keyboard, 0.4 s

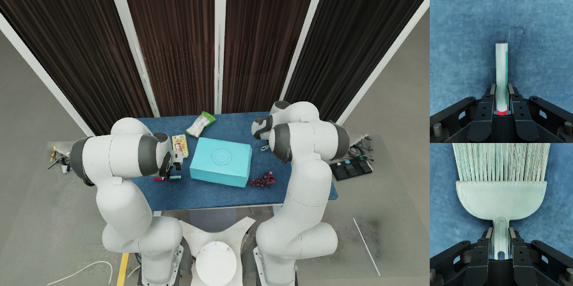R 308 1130 698, 2 100 -3, 40 -3 -91, 20. L -250 1133 502, -6 99 -10, 11 -9 -99, 14. Camera 1164, 0 85 53, 100 0 0

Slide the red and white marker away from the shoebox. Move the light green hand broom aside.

R> f5 x20 L> x14
